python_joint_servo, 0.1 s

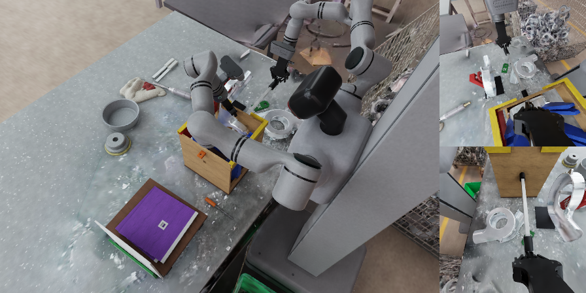R joints 33 48 -127 -72 -68 -76 93, 309 -363 141, 1 26 -97, 100 -5 0, 6. L joints -87 -91 116 52 83 90 -120, 344 -42 229, -14 -39 -91, -92 38 -2, 6. Camera -27 595 1090, 31 -46 -83, -83 -56 0
right.servo_j([0.583, 0.836, -2.211, -1.259, -1.193, -1.331, 1.631])
right.gripper.move(0.006)
left.servo_j([-1.517, -1.588, 2.033, 0.914, 1.443, 1.577, -2.087])
left.gripper.move(0.006)

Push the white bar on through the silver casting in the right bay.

right.servo_j([0.591, 0.835, -2.212, -1.300, -1.200, -1.315, 1.671])
left.servo_j([-1.526, -1.603, 2.031, 0.860, 1.437, 1.586, -2.052])
left.gripper.move(0.000)
